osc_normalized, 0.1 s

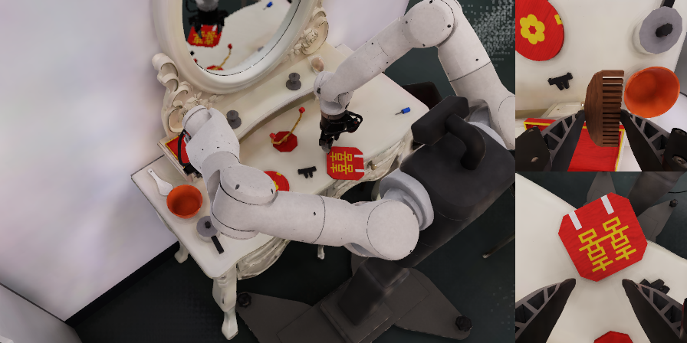R 363 -90 198, -13 -5 -99, -35 94 0, 63. L 496 302 269, 15 0 -99, -5 100 -1, 43. Camera -124 614 1357, 41 -33 -85, -63 -77 0

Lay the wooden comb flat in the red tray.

[0.000, 0.000, 0.000, 0.000, 0.000, 0.000, -0.55, 0.032, 0.012, 0.010, 0.001, 0.001, -0.004, 0.99]
